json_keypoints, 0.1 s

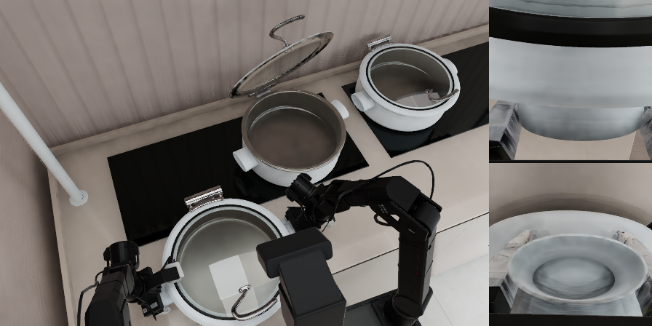R 243 -98 63, -3 47 -88, -99 -10 -2, 78. L 210 262 69, 6 -34 -94, -100 -9 -3, 79. Camera -111 148 1120, 51 -17 -84, -32 -95 0
{"right": {"points": [247.2, -154.6, 169.1, 292.2, -93.0, 64.3, 194.4, -103.1, 62.4]}, "left": {"points": [203.0, 302.3, 182.0, 161.2, 257.1, 67.9, 259.3, 266.0, 70.9]}}

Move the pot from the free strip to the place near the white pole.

{"right": {"points": [286.0, -127.2, 195.5, 320.8, -58.1, 99.4, 264.3, -61.6, 93.4]}, "left": {"points": [262.3, 322.9, 190.5, 244.5, 277.6, 77.1, 301.8, 280.8, 81.4]}}
